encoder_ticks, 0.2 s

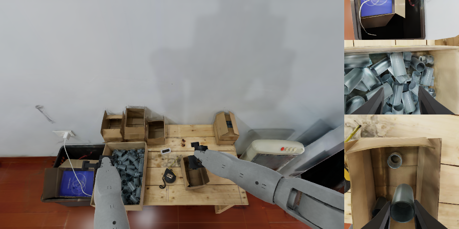R joints -32 -25 74 67 -94 -37 -44, 509 -84 147, 15 0 -99, 14 -99 2, 27. L joints 0 -7 25 -77 59 11 -46, 490 416 175, 35 34 -87, 93 -4 36, 41. Torso joints -30. Base. Camera 159 60 1084, 60 -1 -80, 0 -100 1
1684,1760,2894,2811,974,1625,1548,27,2044,1965,2332,1169,2724,2174,1525,41,-30,0,0,2048

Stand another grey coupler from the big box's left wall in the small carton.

1684,1760,2894,2811,974,1625,1548,17,2090,1971,2351,1240,2775,2124,1521,42,-30,0,0,2048
